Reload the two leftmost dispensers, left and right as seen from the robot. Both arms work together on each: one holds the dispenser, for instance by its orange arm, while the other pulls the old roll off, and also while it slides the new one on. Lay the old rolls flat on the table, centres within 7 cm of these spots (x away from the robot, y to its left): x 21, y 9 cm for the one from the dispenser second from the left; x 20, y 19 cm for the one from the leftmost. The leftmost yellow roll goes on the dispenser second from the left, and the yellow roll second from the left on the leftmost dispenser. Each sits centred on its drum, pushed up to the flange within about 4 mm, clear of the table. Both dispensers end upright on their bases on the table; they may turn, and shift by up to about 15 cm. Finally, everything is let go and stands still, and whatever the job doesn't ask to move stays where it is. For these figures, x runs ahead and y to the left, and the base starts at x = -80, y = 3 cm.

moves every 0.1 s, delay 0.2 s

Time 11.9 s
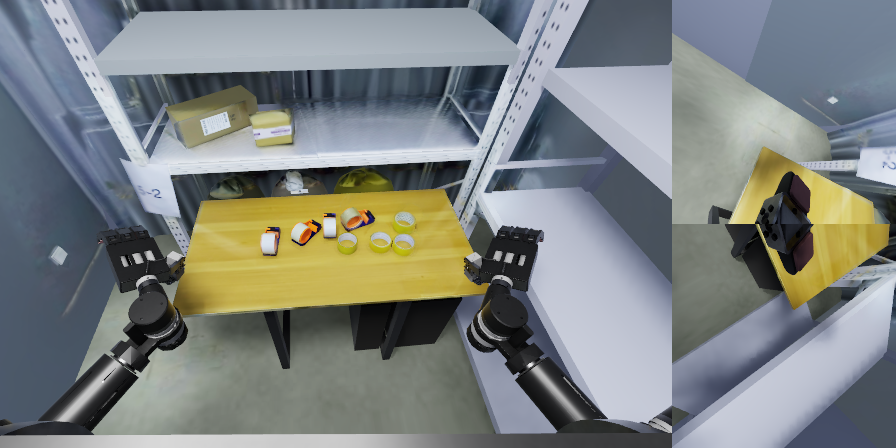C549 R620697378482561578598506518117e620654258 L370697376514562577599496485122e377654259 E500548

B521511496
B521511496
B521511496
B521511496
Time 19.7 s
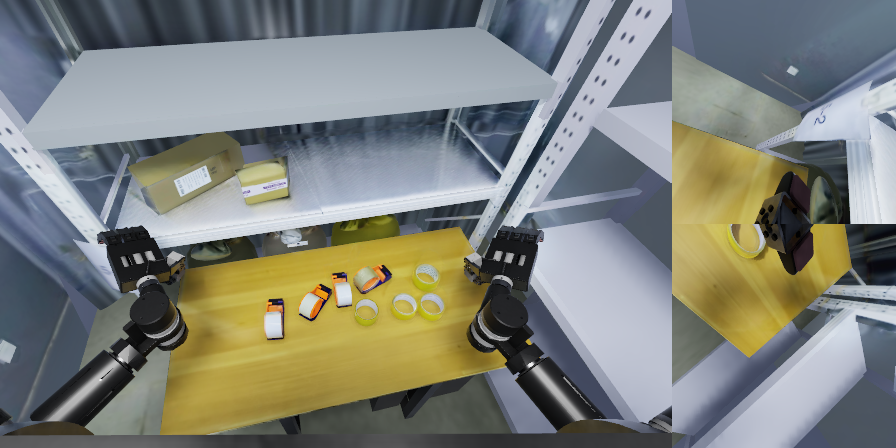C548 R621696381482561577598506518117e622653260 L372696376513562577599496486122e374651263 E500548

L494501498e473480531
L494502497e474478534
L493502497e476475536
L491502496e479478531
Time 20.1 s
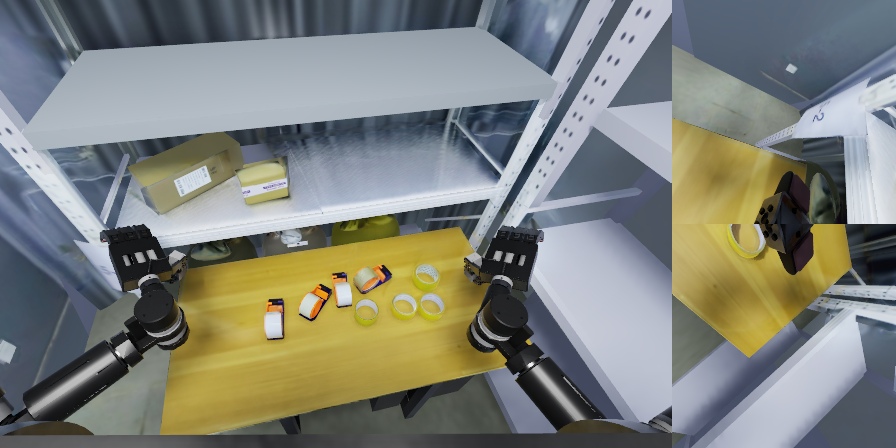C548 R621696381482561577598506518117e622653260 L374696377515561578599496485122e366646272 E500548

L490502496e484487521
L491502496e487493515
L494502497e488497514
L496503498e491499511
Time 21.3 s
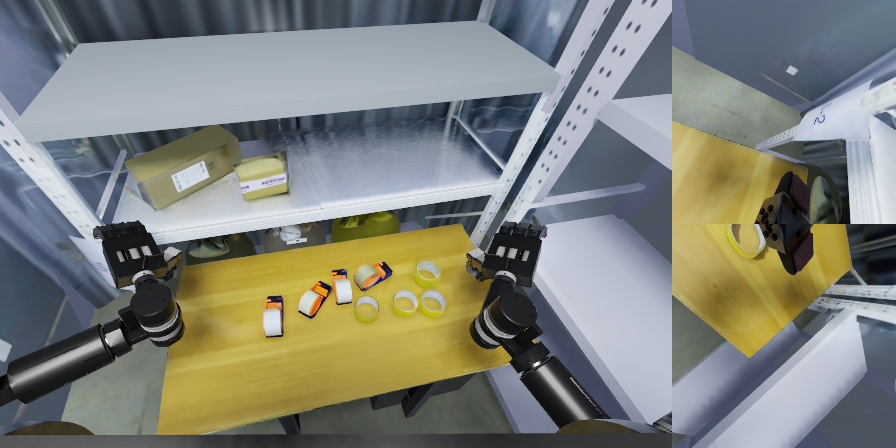C549 R618692377482560578598506518117e620654256 L369692375514562577599496485122e355639280 E500548

Le495505504
R500497500 L500497499e495504504
R500496500e501511500 L500497499e494505504
Le495505504
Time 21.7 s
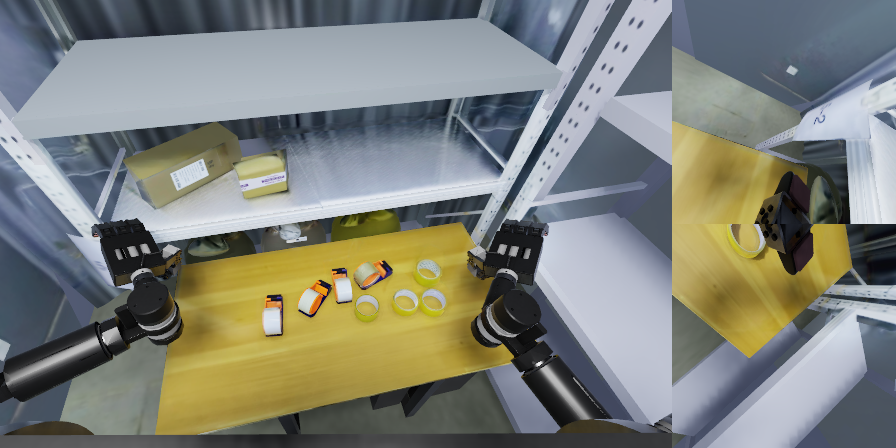C548 R613689384482561577598506518117e615654263 L364689380513562577599496486122e349638286 E500548

R500497500 L500497500e495504504
R500497500e502511501 L500497500e494505505
Le495505504
R500497500 L500497499e495503504
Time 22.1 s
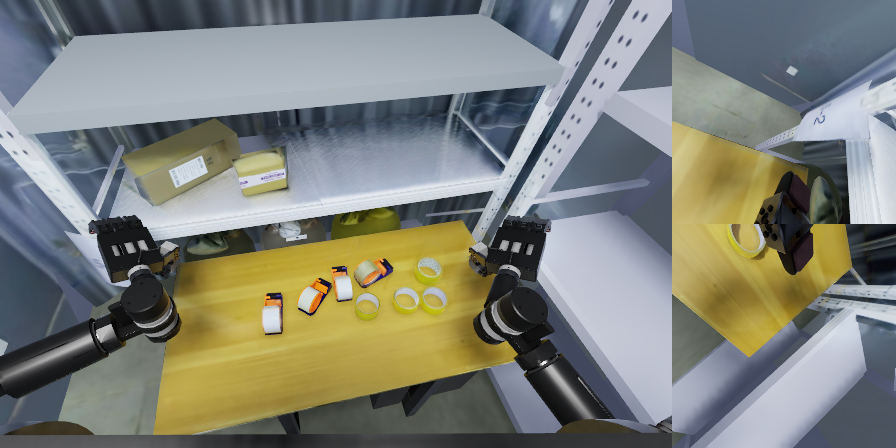C549 R619688377482560578598506517117e621655257 L370688376514562577599496485122e353638283 E500548

R499496500 L500496499e494505505
L500498501e495505504
R500497500 L500497500e496504504
R500497500e502512501 L500497499e494505505
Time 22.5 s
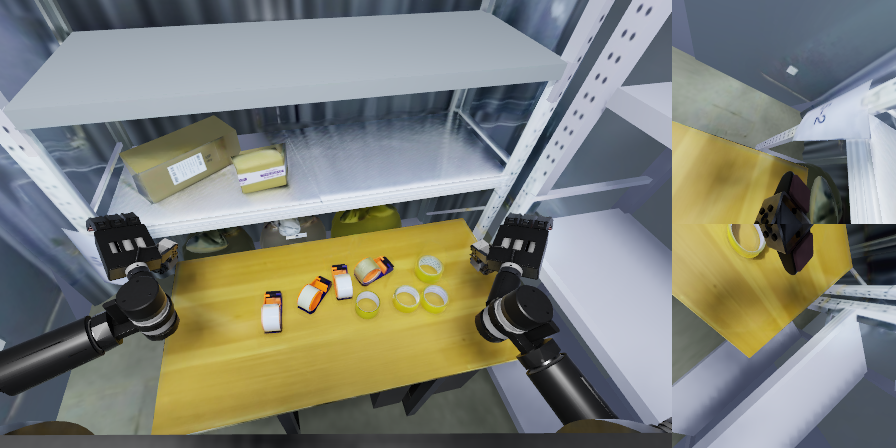C549 R617684376483560578598506517117e618654256 L368684377515562577599496484122e349636285 E500548

Le495505504
R500497500 L500497500e495504505
R500496500e501512501 L500497500e494505506
Le496505504
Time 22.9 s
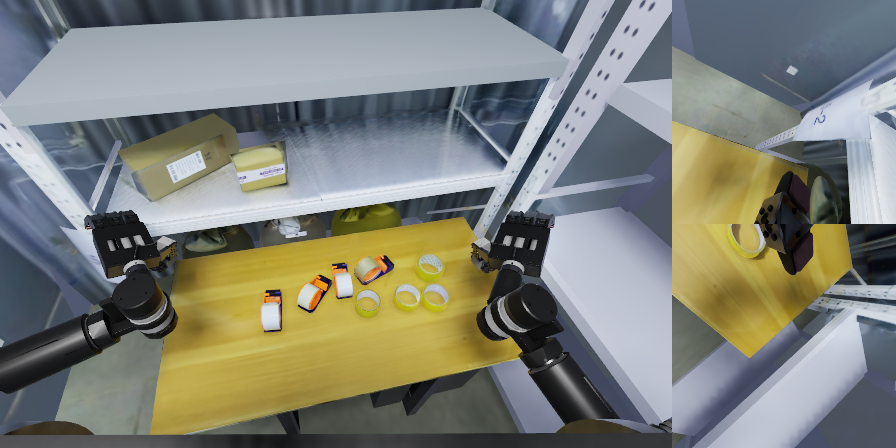C548 R619677380483561578598506517117e621651260 L370677379514562577599496485122e351631288 E500549

R500497500 L500497499e496503505
R500496500e501512502 L500496500e494505506
R500498500 L500498501e496505505
R500497500 L500497500e495504505
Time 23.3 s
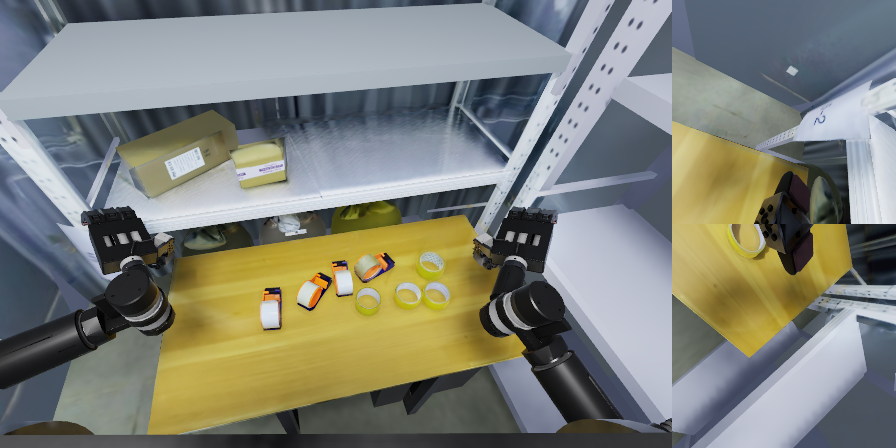C547 R617669381482561578598506518117e620645260 L368669378514562577599496485122e349624288 E500549

R500496500e501513503 L500497499e494505507
Le495505505
R500497500 L500497500e496503506
R500496500e501513503 L500496500e494505507
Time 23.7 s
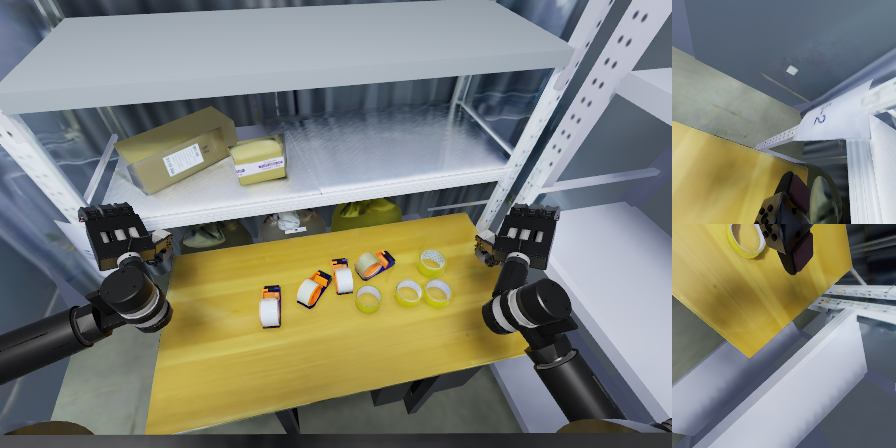C548 R618676384481560577598506519117e622655265 L369676379513562577599496486122e349632290 E500549

L500498500e495505506
R500496499 L500497499e495503506
R500496499e501514504 L500496500e495505508
L500498501e496505506
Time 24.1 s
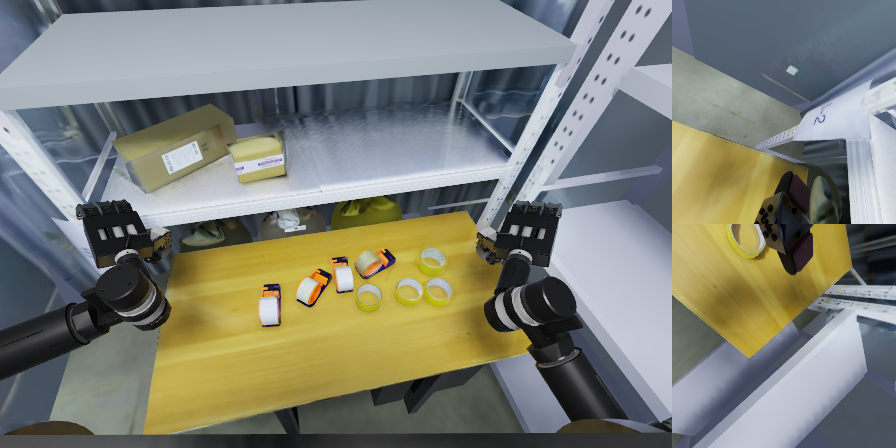C549 R618668380482561577598506518117e622651261 L369668377513562577599496486122e348627289 E500549

R500497500 L500497500e496503505
R500496500 L500496499e496502506
R500496500e500513505 L500495499e495504508
L500498501e496505507
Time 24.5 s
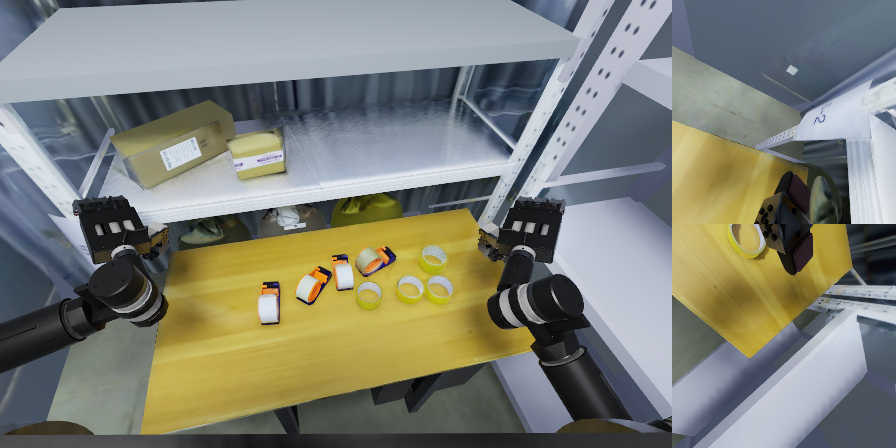C548 R619667378483561578598506517117e621653260 L370667377514562577599496485122e347627291 E500549

R500496500 L500497500e496503507
R500496500e500515505 L499496499e495505508
L500498500e495505507
R500497500 L500497500e497503506
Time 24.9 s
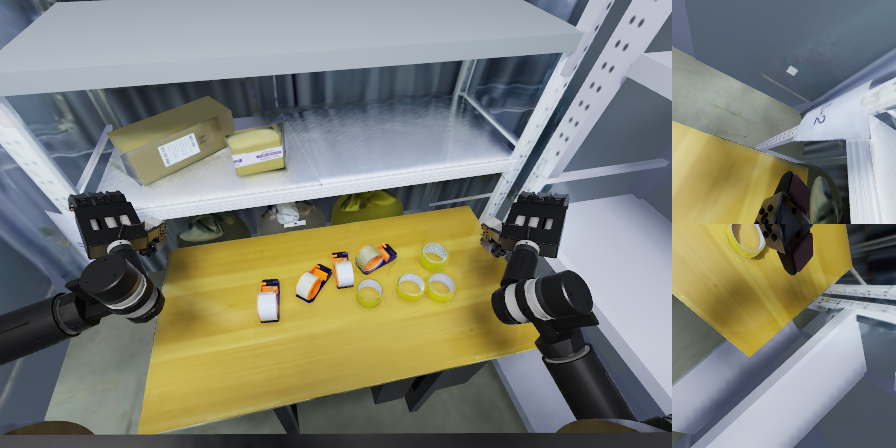C548 R621665371483561578599506516117e622654254 L372665373515562577599496484122e347626289 E500549

R500495499 L500495500e496502508
R500495500e499515507 L500495500e495503510
R500498501 L500498500e496505508
R500497500 L500497500
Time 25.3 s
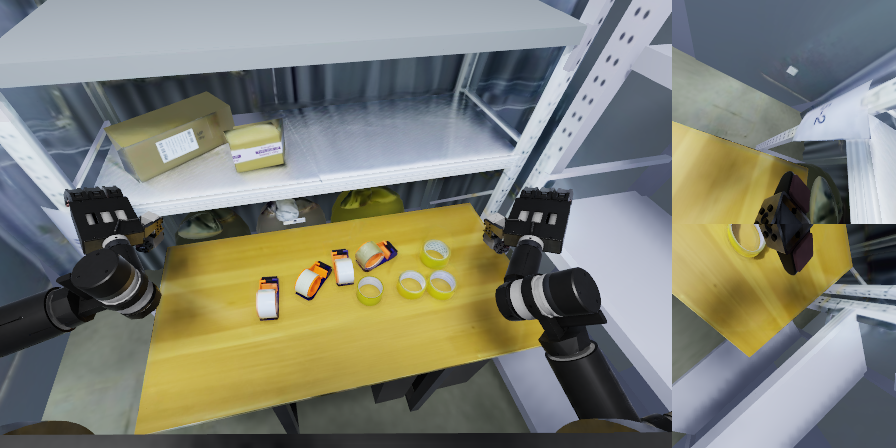C548 R619659380483561578598506517117e621651264 L369659379514562577599496485122e344622296 E500549

R500495499 L500495499
R500494499 L500495499
R500496500 L500496500
R500498500 L500498500
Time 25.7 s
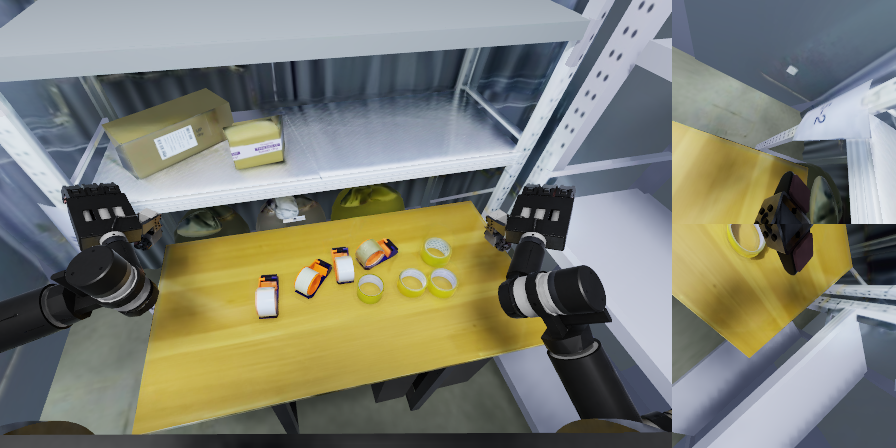C547 R618654383483561578598506517117e620649268 L369654384515562577599496484122e343618302 E500549

hold
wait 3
L502502500499501500500e499501499
L508507501498506500500e496504494
L516514500496512500500e492507488
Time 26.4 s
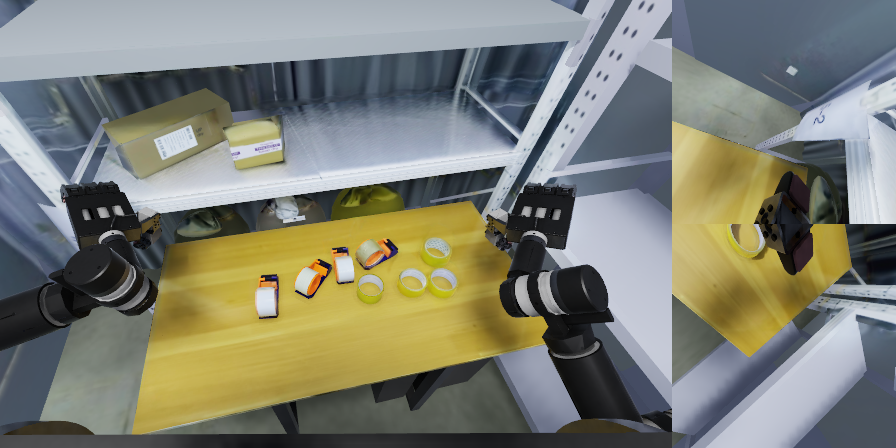C547 R618653383483561578598506517117e620648268 L369653384515563577599496484122e342618301 E500549

L523521497494516500500e490509484
L530525494494518499500e489511480
L535526490494520498500e488511477
L538525485494522498500e486510475
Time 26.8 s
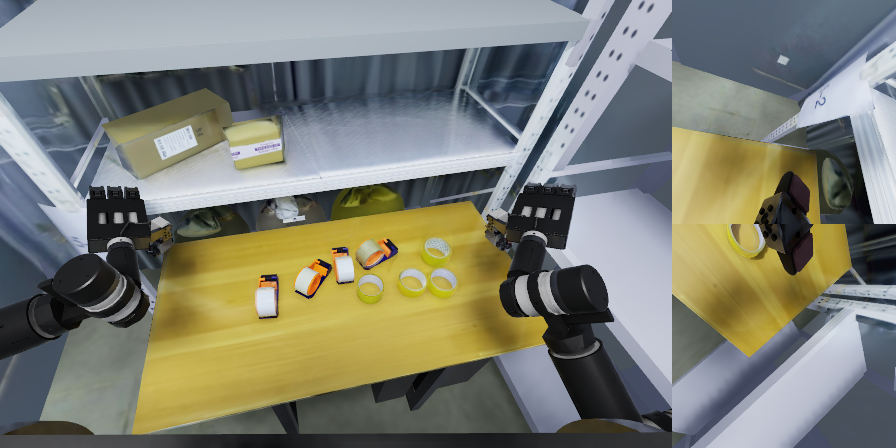C547 R618653383483561578598506517117e620648268 L378660383529567568593495465122e339620297 E500549

L538523481494522498500e486509475
L536520479495520497500e488508477
L531515479497516497500e490506480
L524510482498512498500e493504485
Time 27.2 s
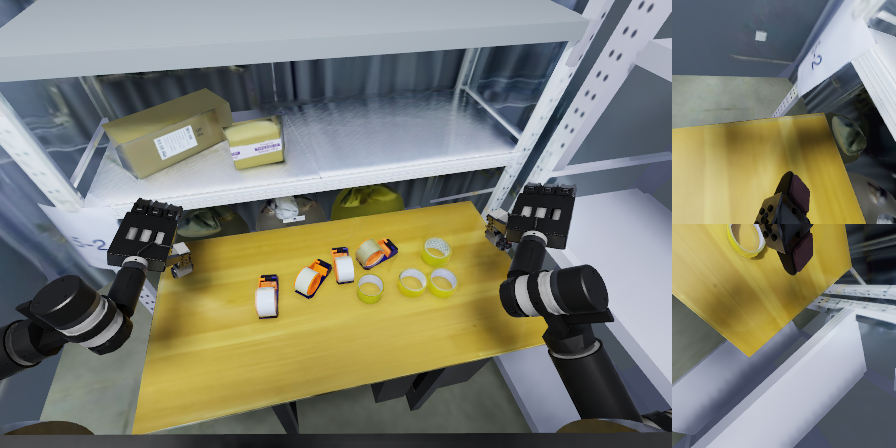C547 R618653383483561578598506517117e620648268 L395670377551571549577488437122e334624288 E500549

L514506489498507498500e496502491
L505503496e498501496
hold
hold
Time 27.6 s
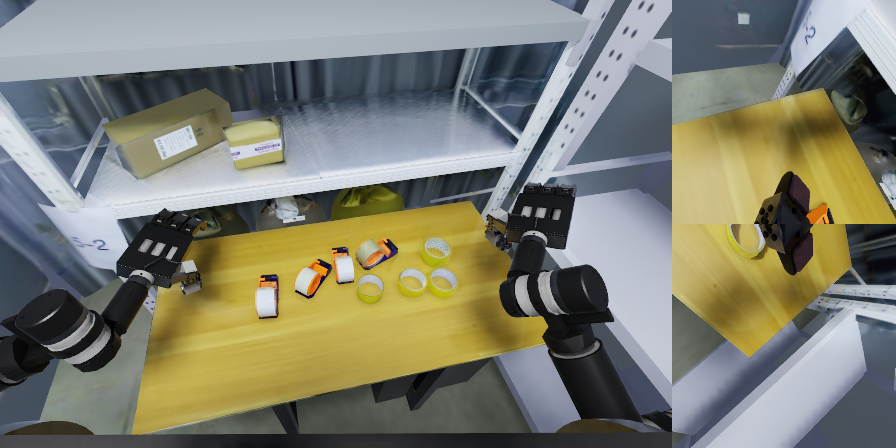C547 R618653383483561578598506517117e620648268 L403673371560570538566483427122e331626282 E500549

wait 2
L501501501500501500500e500500500
L504503503500502500500e500500500
L508506507500504499500e502501501
L513509510499506499500e503502501
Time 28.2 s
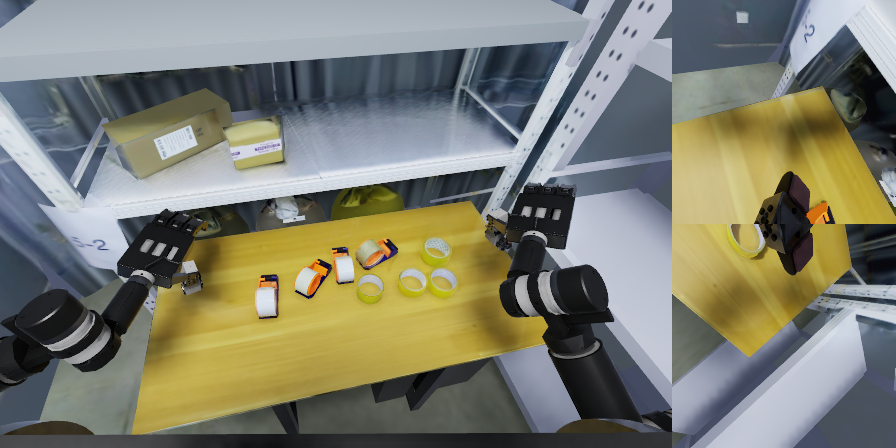C547 R618653383483561578598506517117e620648268 L404674371561570537565483426122e332626282 E500549

L515511512499507499500e504503501
L519513514499509497500e504503501
L520515514498510497500e504503501
L521516513498511496500e505503502
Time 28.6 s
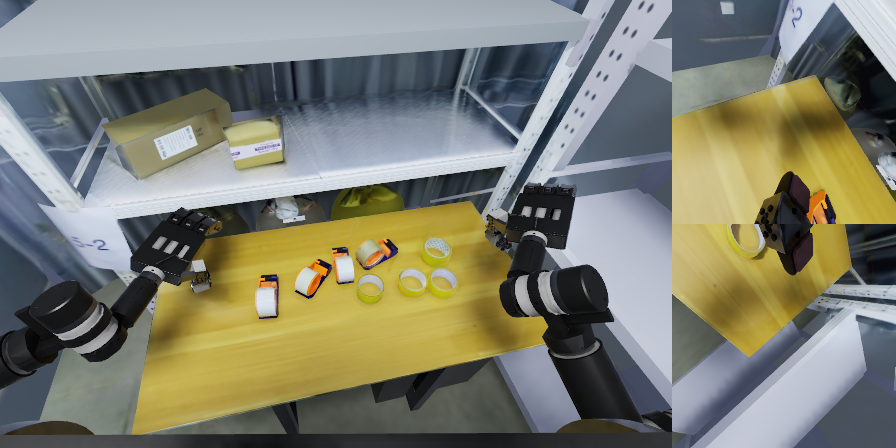C547 R618653383483561578598506517117e620648268 L410677376565569530557481420122e333627282 E500549

L522516512498511495500e505503502
L521516510498511495500e506504502
L520516509498511495500e506504502
L519515507498511494500e506504502
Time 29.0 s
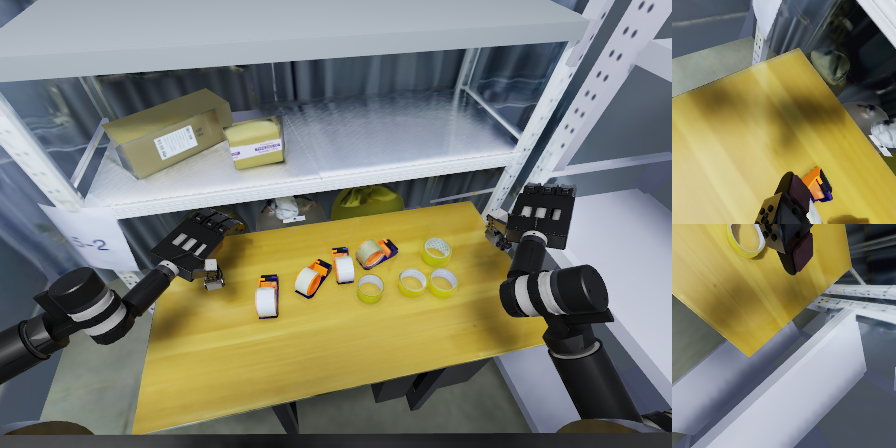C547 R618653383483561578598506517117e620648268 L420684381574565517541476412122e335628283 E500549

L518513505499511494500e506503501
L515511502499511494500e506503501
L514509500499510494500e505503501
L511507500499509494500e505503501
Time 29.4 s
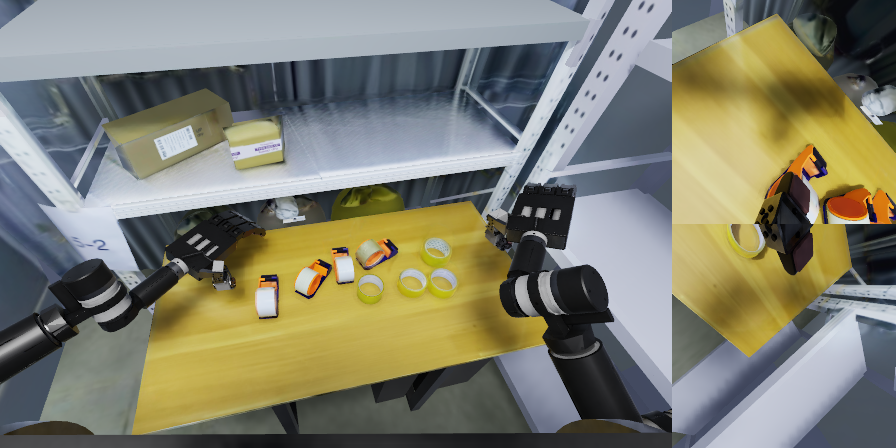C547 R618653383483561578598506517117e620648268 L429690384582558500521470407122e338630284 E500549

L509506499499508495500e505503501
L507504498499506495500e504503500
L505503498500506496500e504503500
L503503498500504497500e503502500
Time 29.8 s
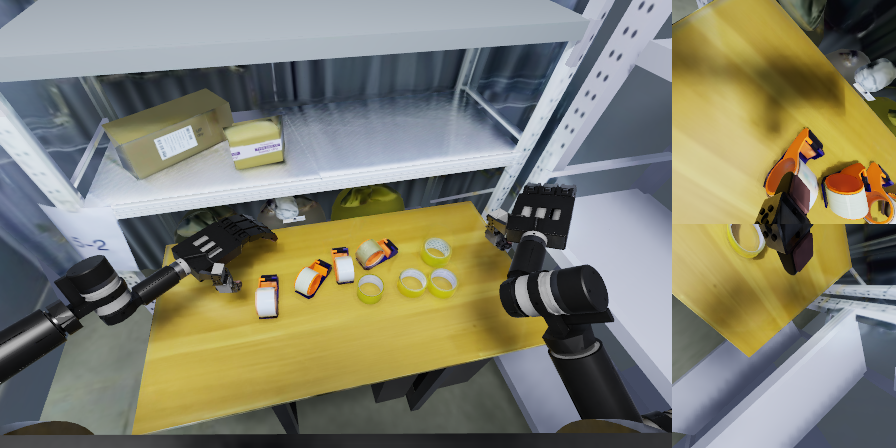C547 R618653383483561578598506517117e620648268 L433692383585551490508468406122e340630284 E500549

L502501499e501501500
Le500500501
hold
hold
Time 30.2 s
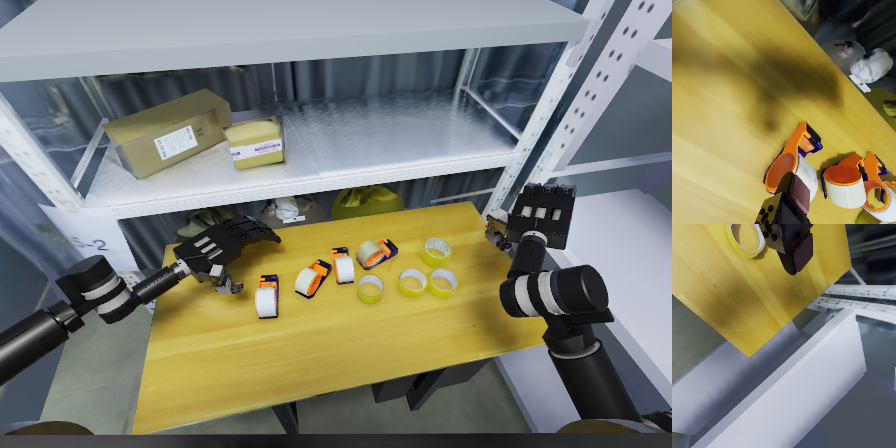C547 R618653383483561578598506517117e620648268 L434693383586549486503468405122e341631284 E500549

hold
hold
L500506500500501499489
L501512500500502499489
L501515500
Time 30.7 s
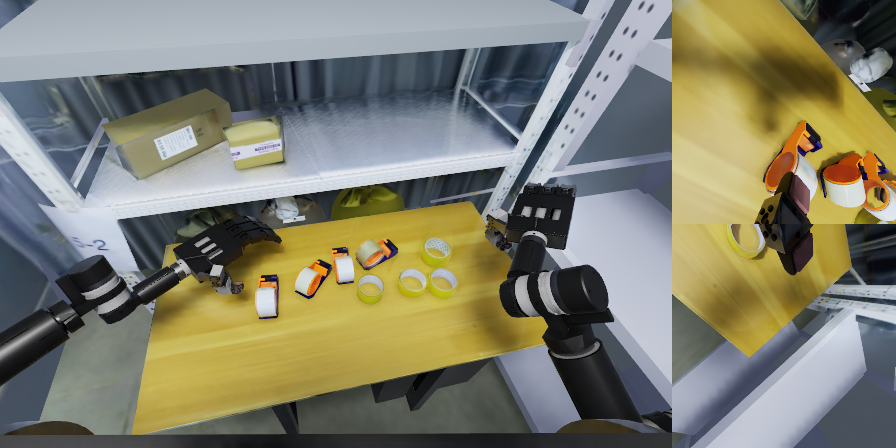C547 R618653383483561578598506517117e620648268 L434694383587548486502468405110e342632284 E500549

L501515500500501500500
L501510500
L501509500500501500495
L501512500500502500494
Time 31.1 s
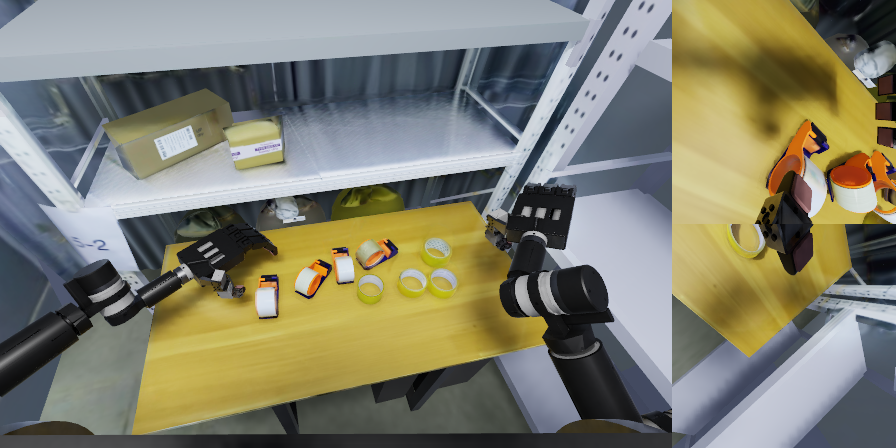C547 R618653383483561578598506517117e620648268 L435699383586548484501468405111e345634284 E500548

L501514500e516511495
L501514500e517511494
L501510499500501500500
L501509500
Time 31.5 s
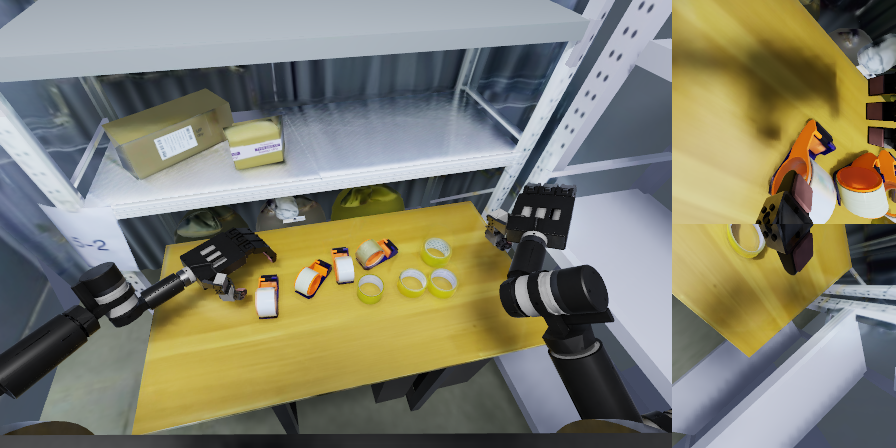C547 R618653383483561578598506517117e620648268 L435705383586548483499468405105e350637283 E500548

L500512501
L501514500
L501511499e513507496
L501511499e513506497
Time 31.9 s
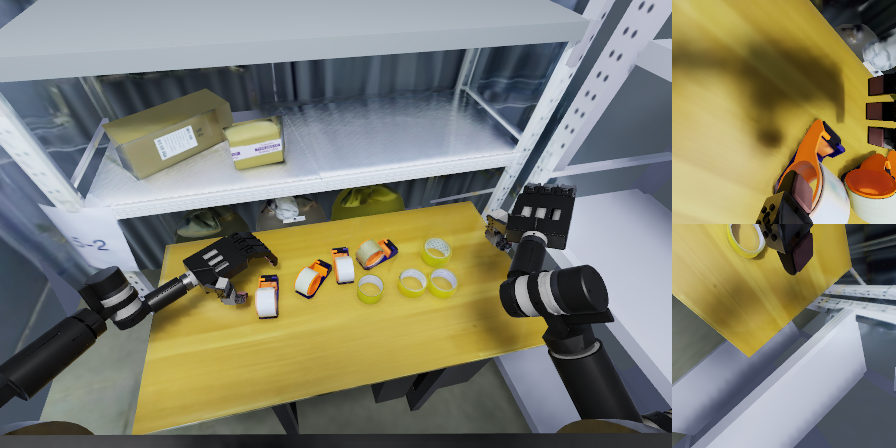C547 R618653383483561578598506517117e620648268 L435709383586548482498468405105e354639283 E500548

L500514500
L500514500
L501514500
L501509499
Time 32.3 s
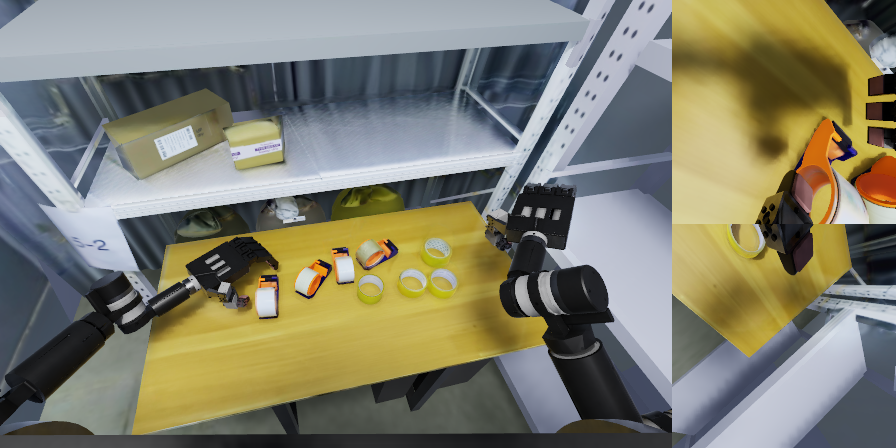C547 R618653383483561578598506517117e620648268 L435714383586548482498468405105e360641283 E500548

L502508500
L502512501
L503510501
L506507502
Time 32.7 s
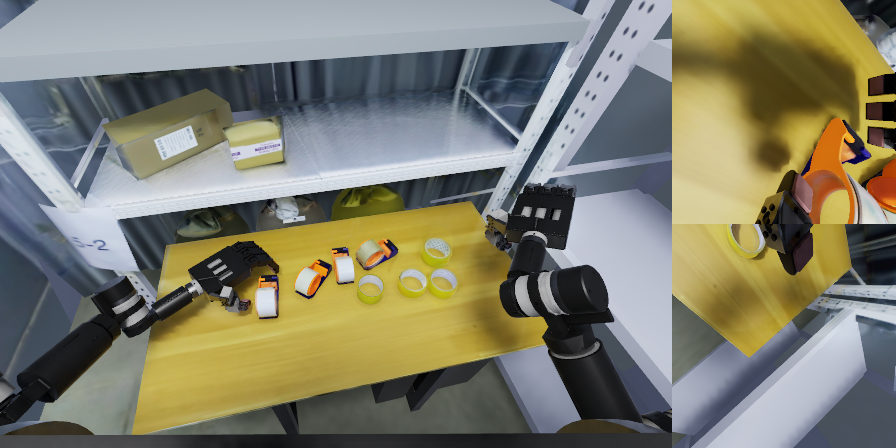C547 R618653383483561578598506517117e620648268 L435719383586548482498468405105e364641284 E500548

L508506504
L509503505500500500495
L509500505500500500495
L508499504500500500496
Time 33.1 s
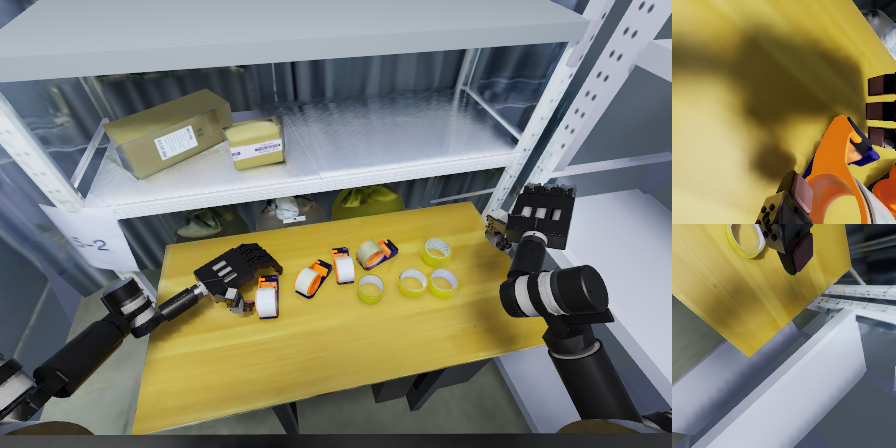C547 R618653383483561578598506517117e620648268 L438722384586548482498467405102e371641287 E500548

L507500504500500500495
L504500502500500500491
L502499501500500500490
hold
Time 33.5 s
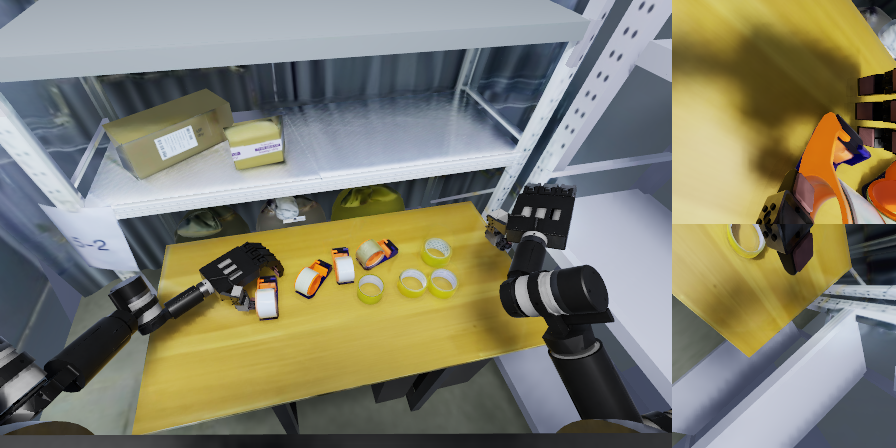C547 R618653383483561578598506517117e620648268 L441722386586548482498467405085e374640289 E500548

hold
hold
hold
L500500500500500500488
L500500500500500500488
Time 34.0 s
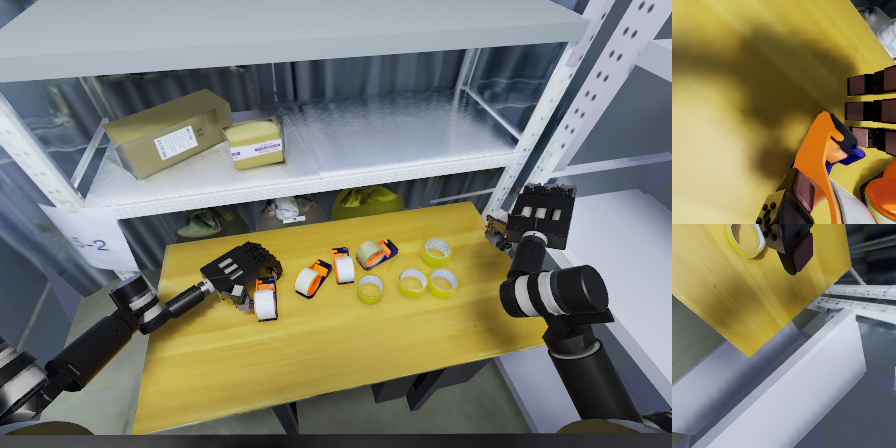C547 R618653383483561578598506517117e620648268 L441722386586548482498467405085e374640289 E500548

hold
hold
hold
hold
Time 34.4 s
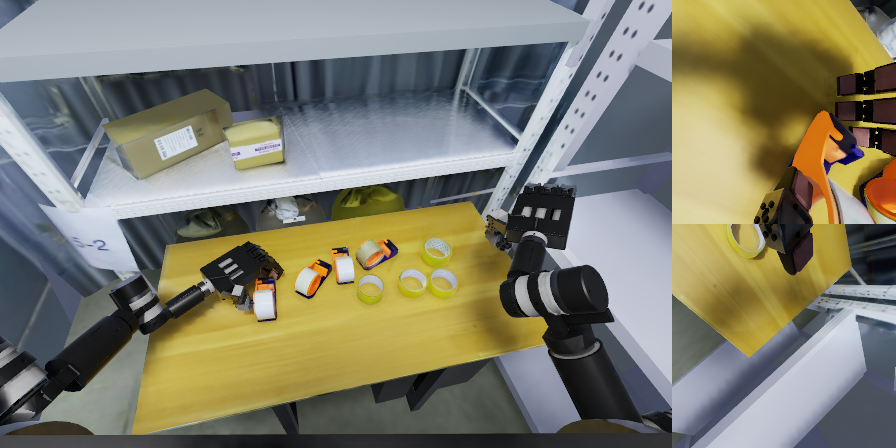C547 R618653383483561578598506517117e620648268 L441722386586548482498467405074e374640289 E500548

hold
L500500500500500500489
L500500500500500500489
hold
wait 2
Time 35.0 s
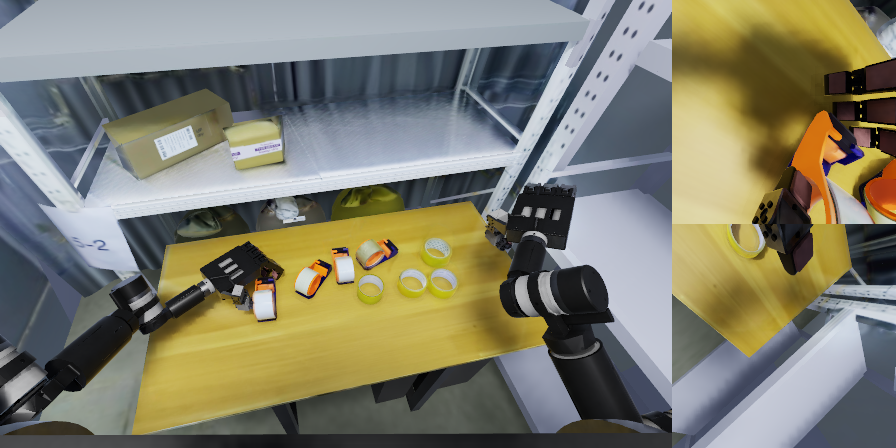C547 R618653383483561578598506517117e620648268 L441722386586548482498467405063e374640289 E500548

hold
hold
L500500500500500500492
L500500500500500500492
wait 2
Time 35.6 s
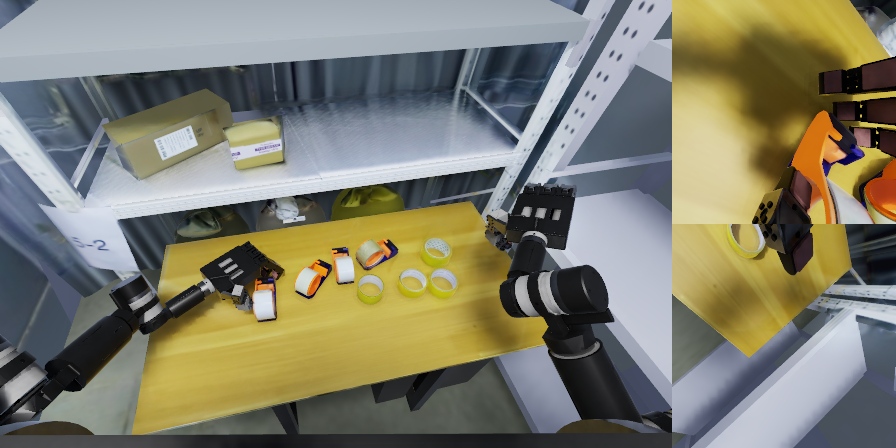C547 R618653383483561578598506517117e620648268 L441722386586548482498467405056e374640289 E500548

hold
hold
L500495500
L500490500
L500482500501500497500
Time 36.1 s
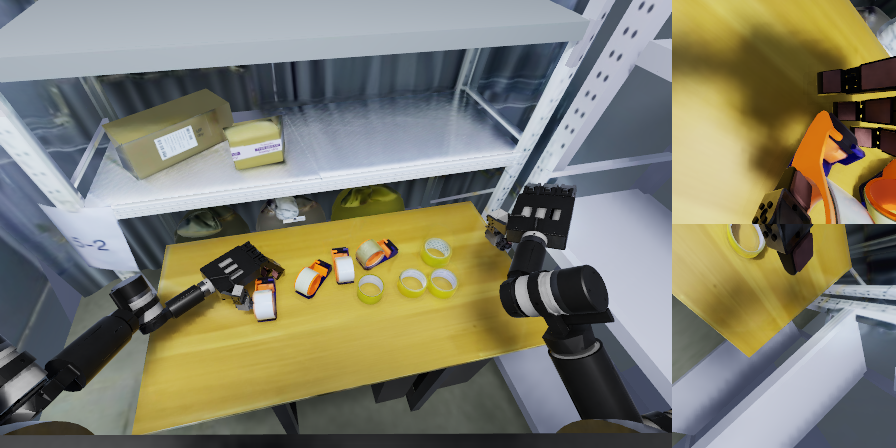C547 R618653383483561578598506517117e620648268 L441721386586548482498467406056e373641288 E500548

L500476500501500494500
L500469500501500490500
L500463500501500487500
L500461500501500486500
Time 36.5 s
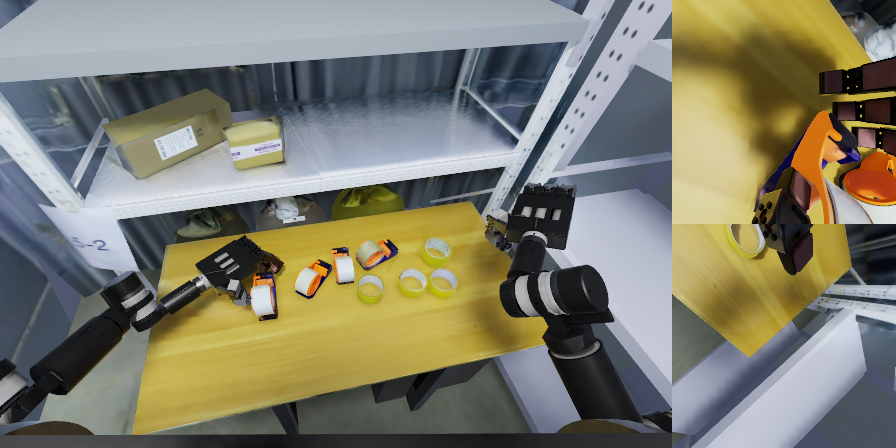C547 R618653383483561578598506517117e620648268 L442711386590540482495469405055e367641285 E500548

L501461500501500485500
L502467500501500485500
L502474500501499486500
L501487500501499492500
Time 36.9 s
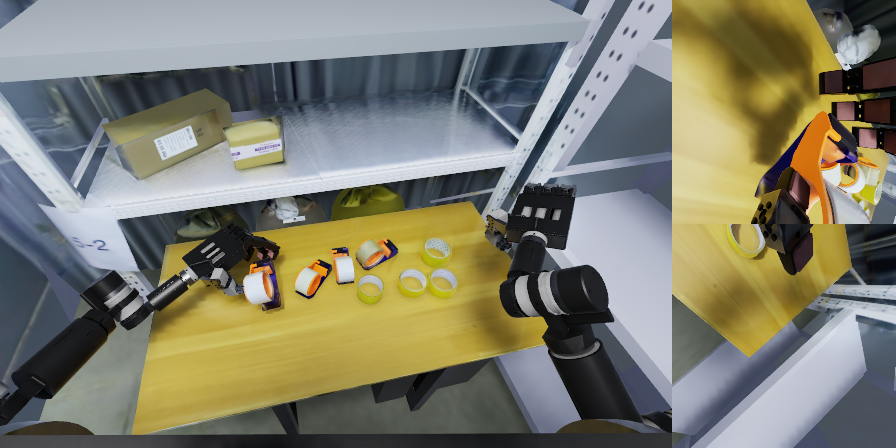C547 R618653383483561578598506517117e620648268 L442696386596522482489471405055e363641283 E500548

L500497500
hold
hold
hold
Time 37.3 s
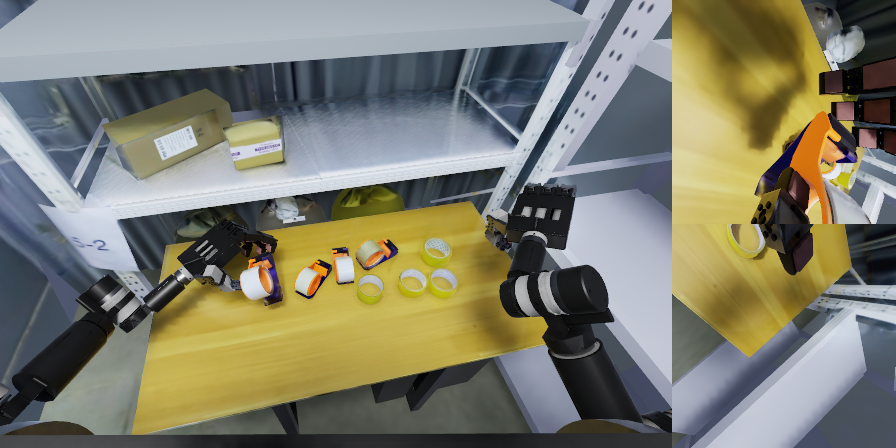C547 R618653383483561578598506517117e620648268 L442692386598513483487474404055e366642283 E500548

L515495501499500498500e507500503
L552483502496501491500e527502508
L590469500493502484500e549502512
L608459495491503482500e558501511
L600459489490503484500e554498507
L566471490493502490500e536498503
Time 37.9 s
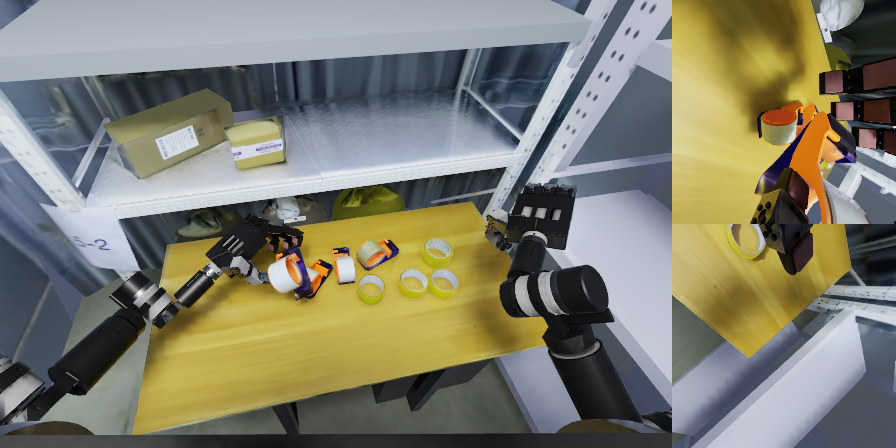C547 R618653383483561578598506517117e620648268 L469682386598496481481468407055e377642286 E500548

L527488494498502496500e515499502
L505498499
hold
hold
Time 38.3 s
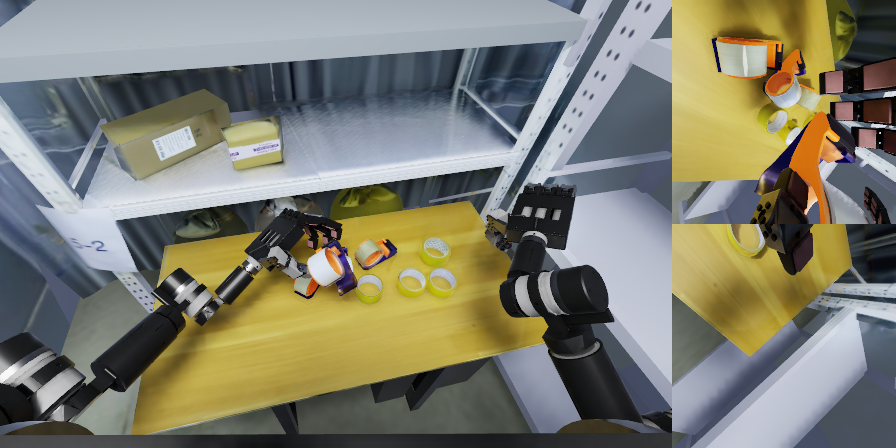C547 R618653383483561578598506517117e620648268 L491673383596482479474464410055e390642287 E500548

hold
R487498505501496500500e501499502
R452493517503485501500e503497508
R408488524506472502500e505495516
R374486518507462503500e508492521
